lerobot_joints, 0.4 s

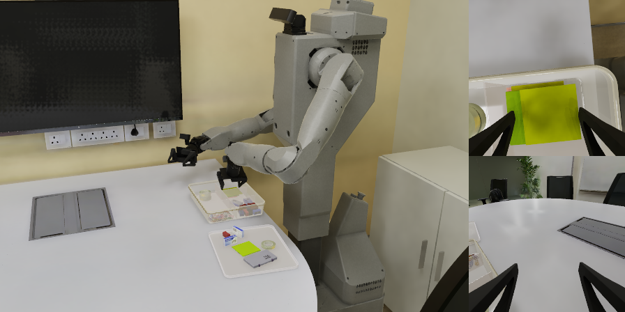R joints 12 -34 7 99 -29 3 34, 536 -222 146, 71 70 -9, 70 -71 -1, 74. L joints 49 30 -96 -108 32 54 16, 322 -116 41, -3 -40 -92, -100 8 0, 78. Camera 973 1693 888, -33 -88 -34, -94 35 0
{"right_j1.pos": 11.8, "right_j2.pos": -33.7, "right_j3.pos": 6.8, "right_j4.pos": 99.4, "right_j5.pos": -28.6, "right_j6.pos": 3.0, "right_j7.pos": 33.8, "right_grip.pos": 82, "left_j1.pos": 49.2, "left_j2.pos": 30.3, "left_j3.pos": -95.8, "left_j4.pos": -108.3, "left_j5.pos": 31.6, "left_j6.pos": 53.8, "left_j7.pos": 15.9, "left_grip.pos": 86}

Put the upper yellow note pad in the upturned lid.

{"right_j1.pos": 11.5, "right_j2.pos": -33.7, "right_j3.pos": 6.8, "right_j4.pos": 99.4, "right_j5.pos": -28.6, "right_j6.pos": 3.1, "right_j7.pos": 34.0, "right_grip.pos": 82, "left_j1.pos": 48.6, "left_j2.pos": 30.4, "left_j3.pos": -96.3, "left_j4.pos": -108.0, "left_j5.pos": 31.3, "left_j6.pos": 53.1, "left_j7.pos": 15.3, "left_grip.pos": 94}
